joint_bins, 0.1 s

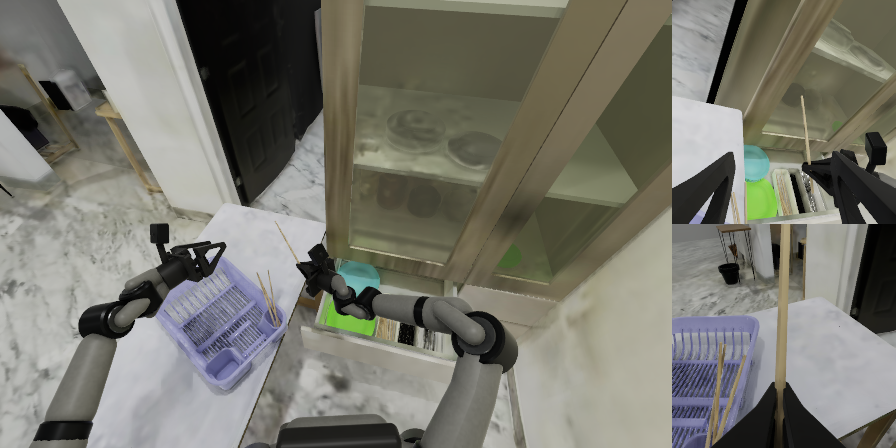R joints -115 34 -111 -109 115 -25 0, 445 87 245, 62 75 -23, 75 -65 -9, 3. L joints -111 96 -83 -105 121 31 -26, 400 277 408, 79 -58 -19, -45 -76 47, 62. Camera -59 7 986, 67 -3 -74, -4 -100 0

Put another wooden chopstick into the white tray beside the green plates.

129 130 125 129 129 131 129 0 129 129 126 127 120 128 122 188
